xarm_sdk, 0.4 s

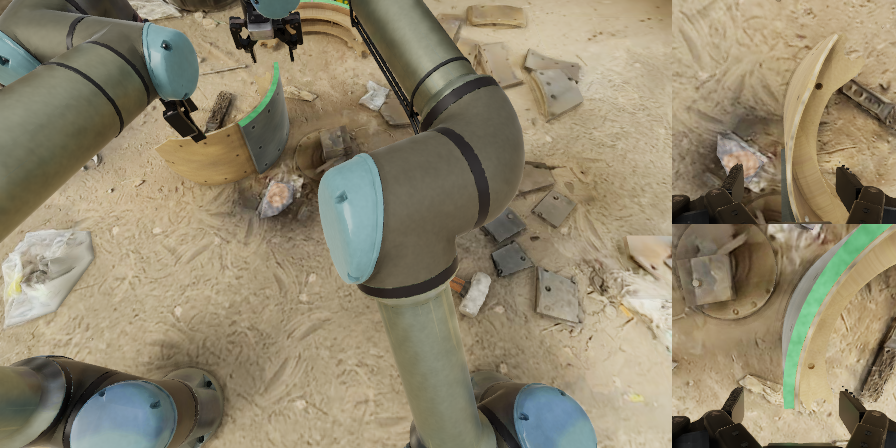R 724 151 227, 16 2 -99, -12 99 0, 79. L 531 291 228, 5 -16 -99, 93 36 -1, 76. Camera 78 3 745, 41 0 -91, 1 -100 0
right.set_servo_cartesian([724.1, 151.0, 227.4, -179.9, 9.4, -173.2])
right.set_gripper_position(766)
left.set_servo_cartesian([530.9, 290.7, 228.4, -179.4, 9.4, 111.2])
left.set_gripper_position(739)

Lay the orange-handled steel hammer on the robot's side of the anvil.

right.set_servo_cartesian([717.3, 151.2, 259.3, -180.1, 9.2, -173.2])
right.set_gripper_position(840)
left.set_servo_cartesian([529.2, 295.8, 260.8, -179.4, 9.4, 111.2])
left.set_gripper_position(840)
